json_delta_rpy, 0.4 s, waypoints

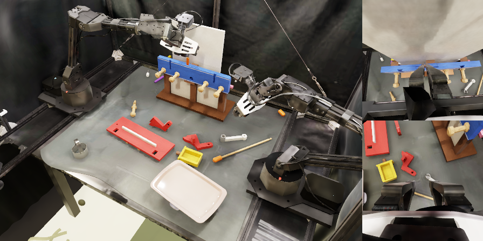R 64 -266 214, 18 55 -82, 96 -28 2, 24. L 234 27 267, 71 -1 -71, -1 -100 1, 0. Camera -682 -461 855, 64 36 -68, 49 -87 0

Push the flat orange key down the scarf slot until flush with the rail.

{"right": {"rotation": {"roll": 0.1, "pitch": -0.1, "yaw": 0.1}, "grip": 0.41}, "left": {"position": {"x": 5.2, "y": 1.9, "z": -0.6}, "rotation": {"roll": -0.1, "pitch": -0.1, "yaw": 0.4}}}
